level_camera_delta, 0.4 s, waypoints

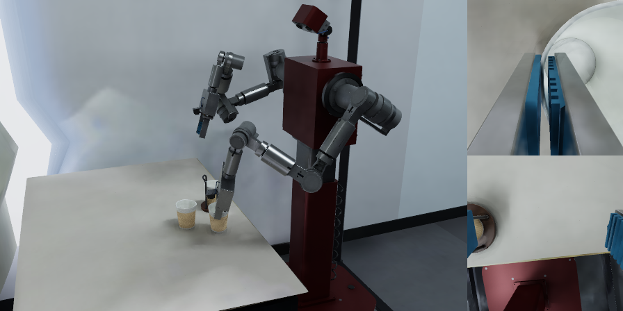R -127 615 1950, -26 95 -16, -20 11 97, 74. L -51 775 1558, -22 94 26, 4 -26 97, 4. Camera 857, 0 34 94, 100 0 0

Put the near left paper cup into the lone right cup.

R501501499500500500501 L490374595495498501498
